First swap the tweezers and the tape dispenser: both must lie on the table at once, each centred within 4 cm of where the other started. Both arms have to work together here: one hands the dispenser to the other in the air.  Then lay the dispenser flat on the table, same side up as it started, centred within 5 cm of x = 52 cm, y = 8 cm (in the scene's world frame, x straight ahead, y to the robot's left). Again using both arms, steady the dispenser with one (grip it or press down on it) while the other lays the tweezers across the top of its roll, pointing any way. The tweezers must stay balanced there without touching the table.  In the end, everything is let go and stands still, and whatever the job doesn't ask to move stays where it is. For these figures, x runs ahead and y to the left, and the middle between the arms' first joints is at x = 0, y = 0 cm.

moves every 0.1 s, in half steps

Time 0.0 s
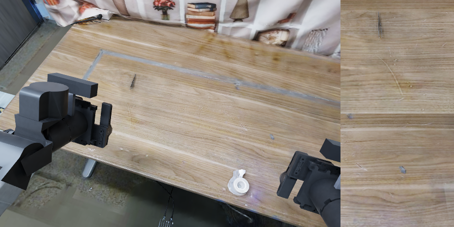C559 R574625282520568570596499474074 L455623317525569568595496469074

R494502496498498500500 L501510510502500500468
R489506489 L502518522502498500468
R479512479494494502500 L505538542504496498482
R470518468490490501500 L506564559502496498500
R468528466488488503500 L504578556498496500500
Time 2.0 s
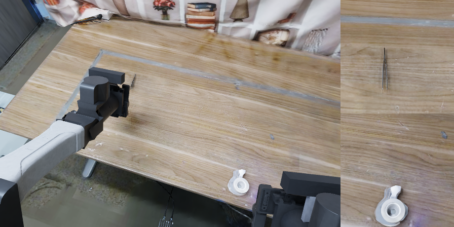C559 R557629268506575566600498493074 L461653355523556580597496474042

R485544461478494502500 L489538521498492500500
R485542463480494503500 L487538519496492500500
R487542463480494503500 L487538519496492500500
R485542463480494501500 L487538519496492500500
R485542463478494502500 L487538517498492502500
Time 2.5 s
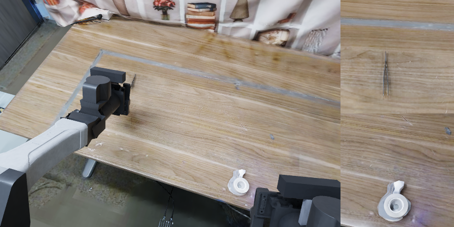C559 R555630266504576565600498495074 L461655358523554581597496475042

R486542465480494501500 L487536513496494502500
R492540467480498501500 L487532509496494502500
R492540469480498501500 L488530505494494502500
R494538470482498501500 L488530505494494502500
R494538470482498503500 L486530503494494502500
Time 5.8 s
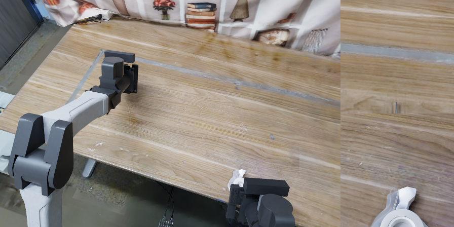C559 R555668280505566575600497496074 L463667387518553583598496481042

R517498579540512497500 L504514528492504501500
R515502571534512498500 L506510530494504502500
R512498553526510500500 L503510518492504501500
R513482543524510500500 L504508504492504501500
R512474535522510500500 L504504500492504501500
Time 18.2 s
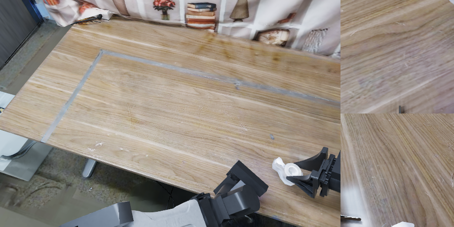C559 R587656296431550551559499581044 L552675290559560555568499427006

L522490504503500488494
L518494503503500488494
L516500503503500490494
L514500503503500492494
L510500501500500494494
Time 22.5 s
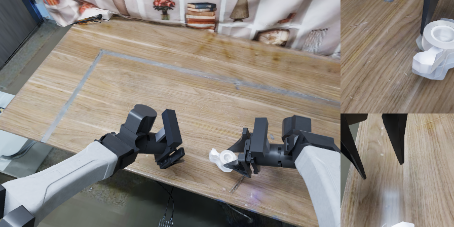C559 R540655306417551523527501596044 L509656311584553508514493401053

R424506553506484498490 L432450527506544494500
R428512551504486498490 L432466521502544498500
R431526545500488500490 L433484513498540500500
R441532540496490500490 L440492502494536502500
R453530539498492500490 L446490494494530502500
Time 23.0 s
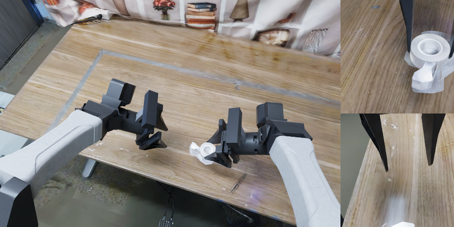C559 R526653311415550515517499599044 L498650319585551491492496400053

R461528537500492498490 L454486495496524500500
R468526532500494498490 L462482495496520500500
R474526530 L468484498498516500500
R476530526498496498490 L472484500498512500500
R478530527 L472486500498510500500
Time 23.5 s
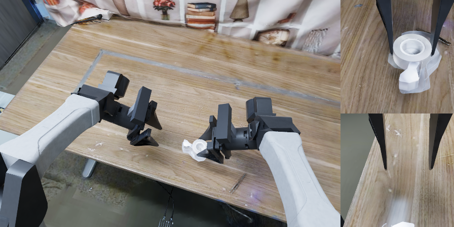C559 R521652312414550512513498599044 L493650320584551481481495402053

R478530529498496498490 L472484504498508500500
R476532526 L471484508500508500500
R476532526498496498490 L473484508500506500500
R482532523 L478484504
R488530523 L484486503
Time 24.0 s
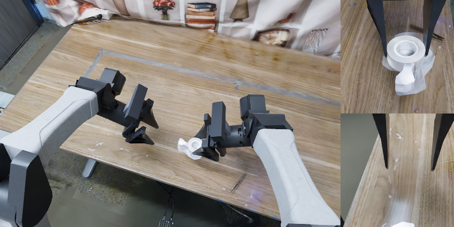C559 R518652314414550511511498599044 L490649320583551477477494403053

R493530522 L488486503
R493530518 L490486505
R493532518 L489486507
R493532518 L489486507
R495528516 L491488507
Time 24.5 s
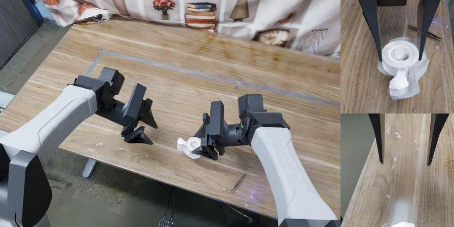C559 R517654315414550510511499599044 L489648320583551477476494403053

R497520512 L494492504
R499506508 L496498502
R502498506 L498500500
R502496506
R500496502
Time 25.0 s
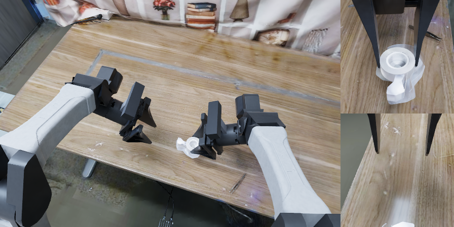C559 R517656316414551510511499599044 L488647321583551477477494403053

hold
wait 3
L518502499500502498500
L534506496
L561512492500504500500
L581516490
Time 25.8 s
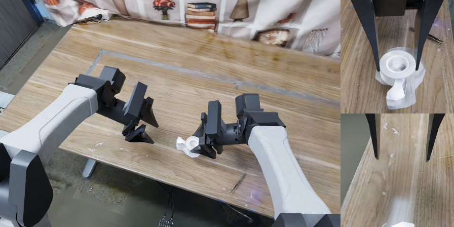C559 R517656316414551510511499599044 L490648321583550477477494403053

L581518488502506500500
L565522492
L546526497
L528524500
L516522499
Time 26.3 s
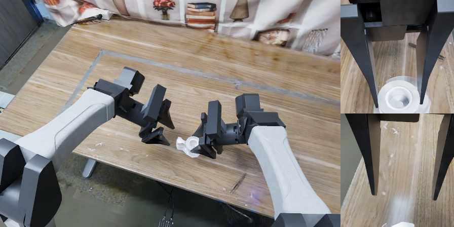C559 R517656316414551510511499599044 L502648319583549474473495404053

L510522495
L509524493
L515524491
L521520493
L522514498
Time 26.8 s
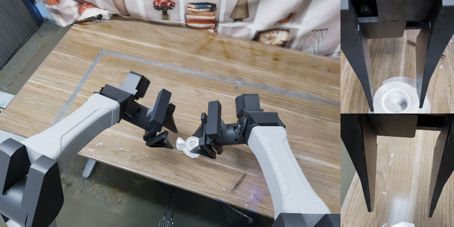C559 R517656316414551510511499599044 L505651318583550474474494404053

L518512499
L516512501
L514512501
L512512499
L512512499
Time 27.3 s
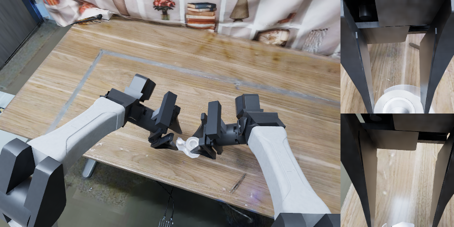C559 R517656316414551510511499599044 L508653317583550475474494404053

L512512499
L508510499
L504508498
L500506498
hold
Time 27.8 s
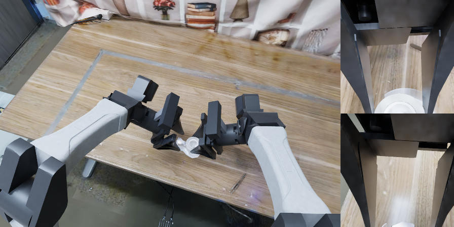C559 R517656316414551510511499599044 L510654317583550475474495404053

L498504500
hold
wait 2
L500502498500502500460
L500502498500502500460
L500500498500500500462
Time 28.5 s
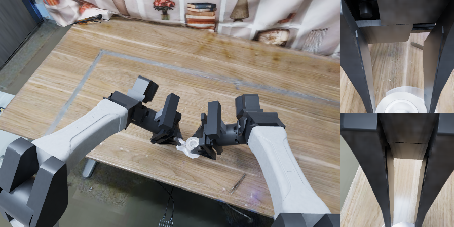C559 R517656316414551510511499599044 L510654317583551475474494404018

L500498498500500500482
L500498498500502500483
L500498498500502500483
L500498498500502500483
R502498502500500500519
R502498502500500500519
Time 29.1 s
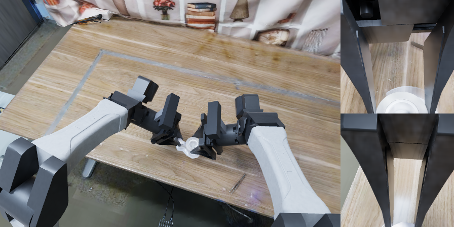C559 R517657316414551509511499599045 L510655317583551475474494404017

R502498502500500500518
hold
L500496500
L502494502
L502494502
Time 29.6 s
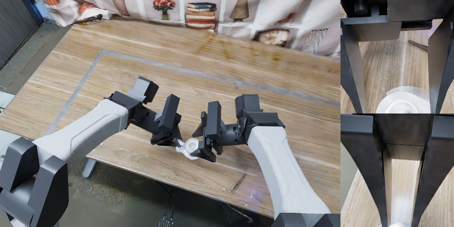C559 R517656316414551510511499599061 L509655317582551474473494404017

L502494502
R508498501 L492494505
R514498497 L481494509
R526496494500502500500 L459494519500496498490
R535494488500506500500 L440494528500494498490
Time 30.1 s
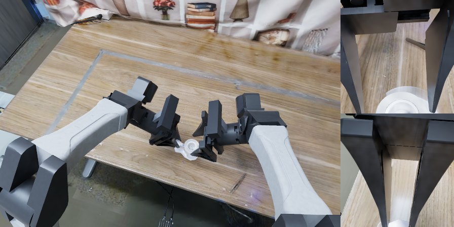C559 R518655316414551509511500599061 L507655317582552474473494404017

R537496483500516500481 L426496551500484496490
R532498474502526500481 L427496565500476496490
R519498479504524500492 L448498557500480496490
R512498495508530499509 L460500561500476496490
R512502507512536499500 L463500572502470496490
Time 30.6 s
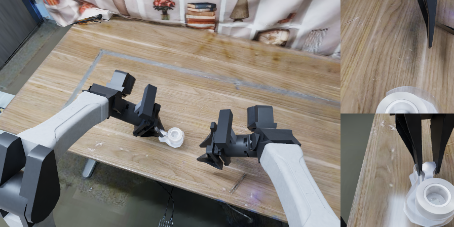C559 R522655309416551519523502597041 L495656326584552484486492401017

R512510501508538499500 L462500582504466496490
R512506505508542499500 L453500595506462496490
R511502511510544497500 L449506601506460498490
R512502507510542497500 L451508597504460498490
R510502505510544499500 L451506601506458500490
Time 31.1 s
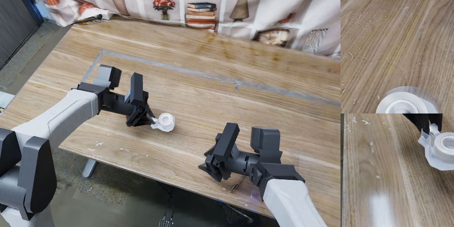C559 R524657304424552538546502589041 L487658339586551501506491401017

R506502502510544499500 L451498607508458499490
R506504500508542499500 L453494605510460499490
R506502498508542499500 L448494609510458499490
R508502499508544499500 L446494609510456499490
R508504495508544501500 L449494603508458499490
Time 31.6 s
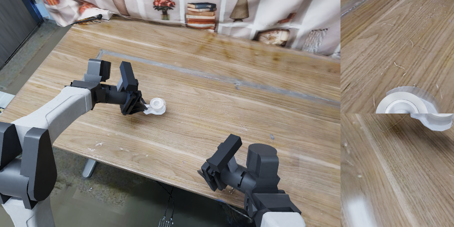C559 R524658300436553555565500576041 L480660355583552520528491404017

R511504493508544501500 L445494604508456499490
R513504491508546501500 L443494606508456501490
R513504491506544500500 L443494602508458501490
R511504489506546500500 L439496602508458499490
R513506487506548500500 L437498602508458499490
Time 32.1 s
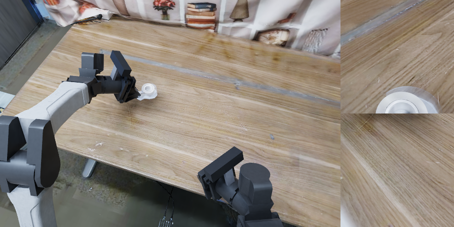C559 R525659296452553570581498558041 L472662370576553537549492413017

R513508485506544502500 L441500594508460499490
R515510483506548502500 L440508592508466499490
R519510481506552502500 L440516590508472499490
R517510483504546502500 L446514579508478499490
R519510479504550502500 L450516563508484499490
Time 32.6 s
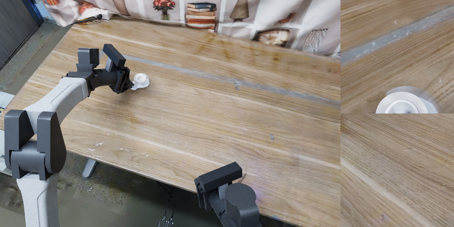C559 R526660291470553580593497537041 L464667384569553549561493421017

R522512475506556500500 L457514549506488498490
R520516465506560500500 L469502538508492499490
R525518462504564502500 L476494528506494498490
R533516464504570502500 L481492519506494498490
R535520460504572502500 L483490519506494498490
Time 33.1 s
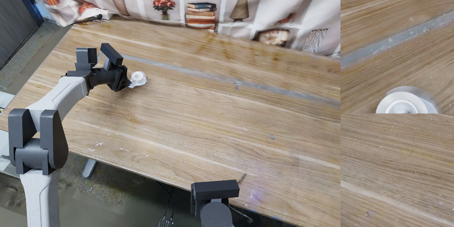C559 R525659286496549587600496507041 L461669388568553550563493422017

R537528450500572500500 L483502515504494498490
R542534445498572498500 L483512515504494498490
R544534443496572498500 L485524515504494498490
R544530447496570496500 L485536513504496498490
R537526452498568496500 L485536511
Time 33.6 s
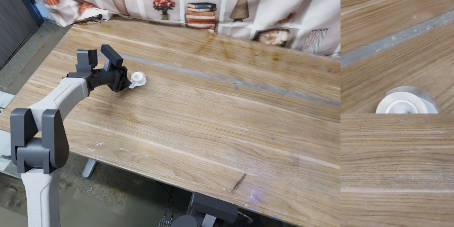C559 R527662278524549583596497474041 L461671389568552551563494422017

R535524454498562496500 L485532507
R535524458498552494500 L486524505
R535522460498544494500 L488516503
R531522464498538494500 L488516501
R524520466498534494500 L488518499
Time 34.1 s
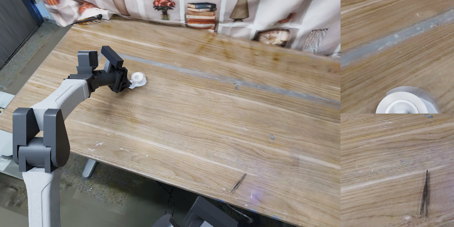C559 R530663271549550572583498445041 L461673389568551552563495423017

R520518469498532494500 L488518499
R518516471498528494500 L488516499
R518514473498526494500 L490514499
R516512477498518494500 L492508499
R513512483498512494500 L498504500
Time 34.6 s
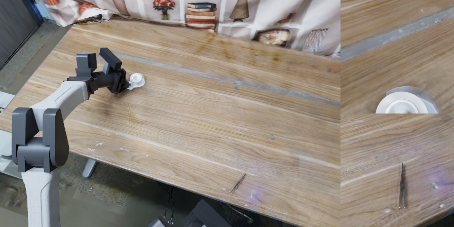C559 R531664268559550563574497433041 L459675390568551553564495423017

R511510489498506494500
R506510494498504494500 L502504498
R504510496498502494500
R502512498
R502510498 L502504498
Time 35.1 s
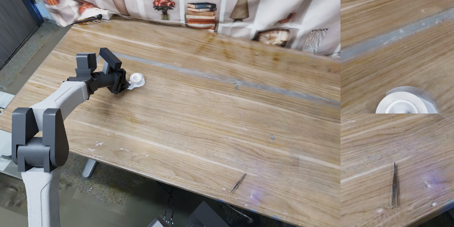C559 R532665267561549562573496431041 L459675390568551553564495424017

R502506498
hold
hold
hold
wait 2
L500502498500500502536
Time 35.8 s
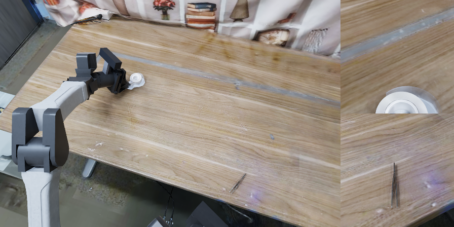C559 R532665267562548562572495431041 L459675390568551553564495423019

L500502498500500502536
L500502498500500502532
L500500498500500502510
hold
hold
